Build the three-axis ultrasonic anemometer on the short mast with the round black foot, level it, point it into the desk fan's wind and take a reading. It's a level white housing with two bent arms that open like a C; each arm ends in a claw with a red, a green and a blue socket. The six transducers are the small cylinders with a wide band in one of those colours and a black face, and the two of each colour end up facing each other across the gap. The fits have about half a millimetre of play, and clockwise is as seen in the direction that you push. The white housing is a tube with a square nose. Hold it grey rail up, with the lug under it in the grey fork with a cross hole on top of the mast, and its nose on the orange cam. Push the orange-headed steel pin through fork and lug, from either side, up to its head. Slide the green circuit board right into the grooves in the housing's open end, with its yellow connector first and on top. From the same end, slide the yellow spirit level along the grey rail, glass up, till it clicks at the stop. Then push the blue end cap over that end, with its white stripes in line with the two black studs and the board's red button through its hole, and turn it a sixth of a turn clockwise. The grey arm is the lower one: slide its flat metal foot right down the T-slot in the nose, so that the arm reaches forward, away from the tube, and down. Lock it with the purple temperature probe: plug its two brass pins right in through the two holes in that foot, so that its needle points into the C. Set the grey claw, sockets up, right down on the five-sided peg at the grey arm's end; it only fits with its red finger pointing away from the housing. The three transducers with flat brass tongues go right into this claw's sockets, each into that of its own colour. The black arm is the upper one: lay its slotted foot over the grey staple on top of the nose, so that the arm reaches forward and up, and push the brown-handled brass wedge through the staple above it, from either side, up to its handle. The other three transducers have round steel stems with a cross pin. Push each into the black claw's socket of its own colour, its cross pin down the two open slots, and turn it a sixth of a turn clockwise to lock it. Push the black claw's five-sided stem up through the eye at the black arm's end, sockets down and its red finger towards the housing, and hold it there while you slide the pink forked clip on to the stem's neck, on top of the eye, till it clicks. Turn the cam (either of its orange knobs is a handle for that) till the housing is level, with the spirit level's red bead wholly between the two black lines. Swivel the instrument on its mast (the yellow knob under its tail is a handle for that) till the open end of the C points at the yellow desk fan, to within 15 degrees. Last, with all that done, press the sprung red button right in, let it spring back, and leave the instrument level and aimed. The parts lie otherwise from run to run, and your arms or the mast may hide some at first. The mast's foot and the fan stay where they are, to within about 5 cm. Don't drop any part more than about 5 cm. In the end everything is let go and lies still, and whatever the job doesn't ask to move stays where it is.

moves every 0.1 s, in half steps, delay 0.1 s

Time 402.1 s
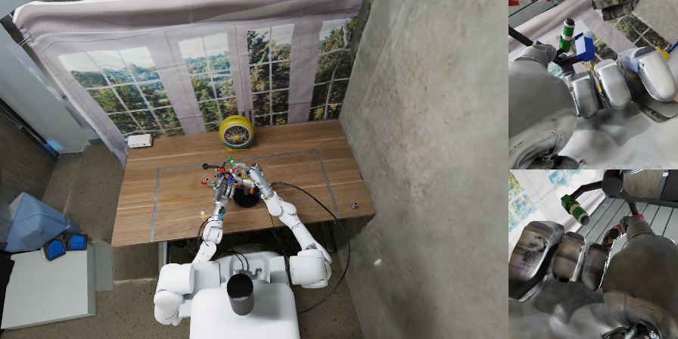C557 R473758418402491516482570431013e565794326 L461771422533416542533552579005e415797280

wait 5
R500500500496500500490
R500500500490500497490
R500502498492500498490
R502504498
